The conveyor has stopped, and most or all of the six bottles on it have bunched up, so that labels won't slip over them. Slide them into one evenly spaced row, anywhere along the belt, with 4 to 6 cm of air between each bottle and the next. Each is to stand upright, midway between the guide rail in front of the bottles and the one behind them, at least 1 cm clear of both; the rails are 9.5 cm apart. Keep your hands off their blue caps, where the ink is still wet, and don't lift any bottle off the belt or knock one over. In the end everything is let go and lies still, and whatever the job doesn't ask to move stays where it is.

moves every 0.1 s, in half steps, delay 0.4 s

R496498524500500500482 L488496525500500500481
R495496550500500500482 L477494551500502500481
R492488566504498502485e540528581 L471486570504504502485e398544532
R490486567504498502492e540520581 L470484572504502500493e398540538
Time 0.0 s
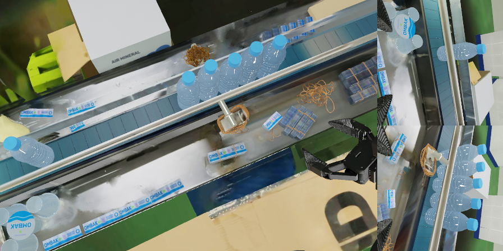C574 R575693302444558559573502568095e630653183 L425695228481558579598504520095e492657116

R495492554 L474488558
R492490557504498500500 L472486562504502502500
R491492563 L470488568504504500500
R489492558 L473488565
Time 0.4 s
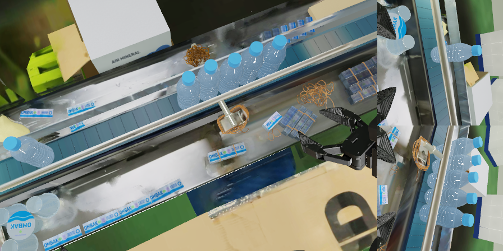C574 R574693311443557559574503568077e634658193 L421694237482558579598503520077e479664120

R490490561 L472486564
R489490563504500502500 L473486567503502499500
R491490559 L473486565
R489492558 L473488565504504500500e443502550
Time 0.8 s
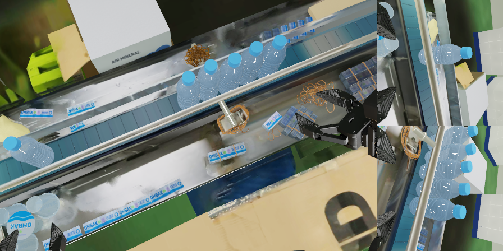C574 R573692322443557560573501568077e638662208 L415693250484557580598502518076e463671130

R488492560502498501500 L475488566e446496547
R489492554 L473492556
R493494534 L486494535
R491500527 L490500530503502499500
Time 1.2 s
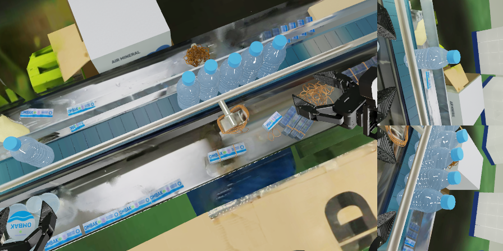C574 R572690334443556561573501568077e639665220 L410691262485556581598501517076e452674142

R489506526 L492504531
R489506526 L490504529
R491502522502500501500 L492502525
R493502517 L492502520
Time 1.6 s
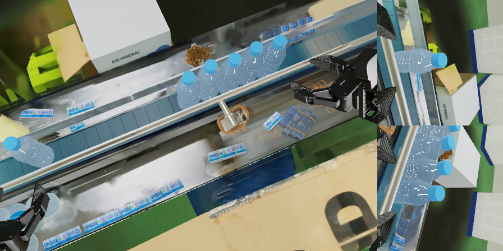C574 R570689342443555561573500569077e638665230 L406690272486555582599501516076e444674150

R495504513 L493502517
R495502511 L495500513
R495502511 L495500511500502500500e488492502
R496502509 L494500510e488492502
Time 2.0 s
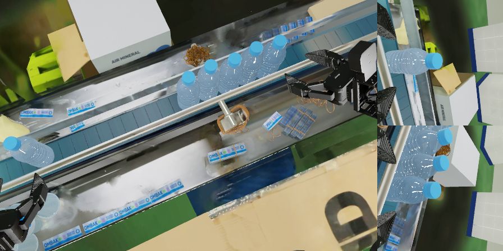C574 R568690347442555561573501569077e638666234 L404691277487555583599500515076e441674154

R496502509 L494502508
R498502510 L498502510
R499500508 L497500507
L497498503
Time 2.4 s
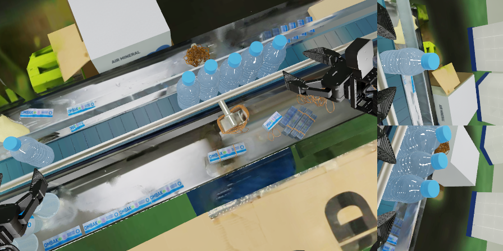C574 R568691349442555561573501569077e637666236 L403691279488555583599500515076e440673155

hold
hold
hold
hold
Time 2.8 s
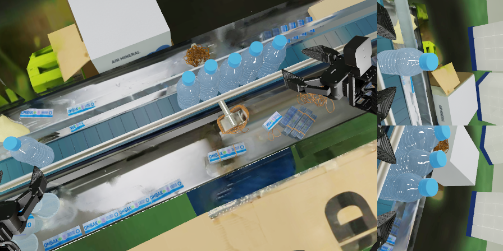C574 R567691350442555561573500569077e637666238 L403691281488555583599500514076e439673157

hold
R486514514502498501500 L494516521
R472528527 L490530541503498499500
R470530527 L497532544
R472522525 L500528541
R478514521502500501492 L500520532500502500492
R482512517500500500492 L500516526500502500492
R490504509500500500469 L501508513500500500470
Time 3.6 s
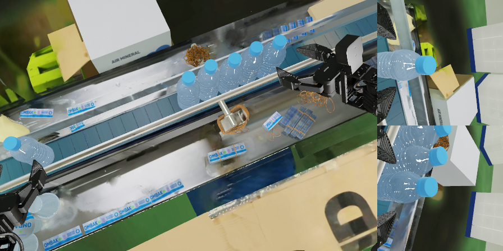C574 R564695353442554561572500569077e636667240 L401695286487554583599500516076e438674159

R496500505500500500473 L502502505500500500473
R499500502500500500481 L502500501500500500481
R500500500500500500484 L502500501500500500484
R500500500500500500484 L502502501500500500484
